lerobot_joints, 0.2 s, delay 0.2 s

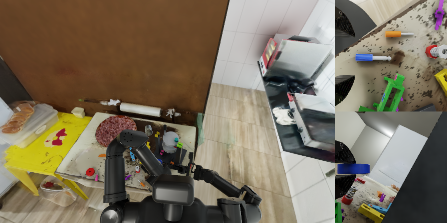R joints -26 -45 57 -102 -95 19 31, 364 58 139, 17 98 5, 49 -4 -87, 18. L joints 64 170 59 -143 -102 -70 -1, 246 102 81, 19 13 -97, 74 -66 6, 64. Camera -121 26 1207, 68 1 -73, 4 -100 2
{"right_j1.pos": -25.8, "right_j2.pos": -44.8, "right_j3.pos": 57.0, "right_j4.pos": -101.7, "right_j5.pos": -95.4, "right_j6.pos": 18.9, "right_j7.pos": 30.9, "right_grip.pos": 17, "left_j1.pos": 63.9, "left_j2.pos": 170.1, "left_j3.pos": 58.7, "left_j4.pos": -143.1, "left_j5.pos": -101.8, "left_j6.pos": -70.0, "left_j7.pos": -0.9, "left_grip.pos": 61}

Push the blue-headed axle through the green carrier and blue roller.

{"right_j1.pos": -25.8, "right_j2.pos": -44.8, "right_j3.pos": 57.0, "right_j4.pos": -101.7, "right_j5.pos": -95.4, "right_j6.pos": 18.9, "right_j7.pos": 30.9, "right_grip.pos": 0, "left_j1.pos": 65.8, "left_j2.pos": 171.6, "left_j3.pos": 59.2, "left_j4.pos": -141.6, "left_j5.pos": -104.2, "left_j6.pos": -72.0, "left_j7.pos": 2.2, "left_grip.pos": 60}
